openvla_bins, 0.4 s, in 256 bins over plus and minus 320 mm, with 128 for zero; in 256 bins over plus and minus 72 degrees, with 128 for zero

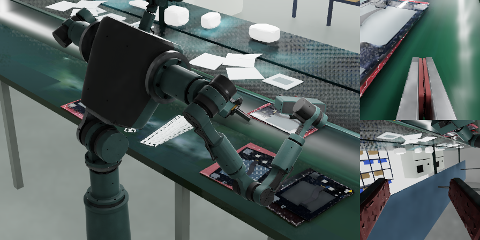R 384 -77 2063, -16 -28 95, -98 -6 -19, 50. L 274 -9 2381, 79 58 -18, -47 41 -78, 0. Base. Head 0 62. Camera 1126, 0 -88 -47

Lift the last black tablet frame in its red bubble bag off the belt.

128 128 128 128 128 128 149 122 127 130 128 131 131 0 128 128 128 128 128
